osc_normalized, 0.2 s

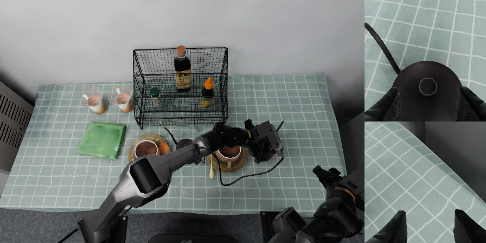R 128 -430 199, 51 -54 -67, -73 -68 0, 36. L 267 -265 129, 13 -73 -67, -98 -18 1, 42. Camera 0 -2 873, 43 3 -90, -2 -100 -5

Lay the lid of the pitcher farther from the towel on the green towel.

[-0.002, -0.001, -0.001, 0.000, 0.004, 0.004, 0.29, 0.000, -0.001, -0.002, 0.000, 0.000, 0.000, 0.16]
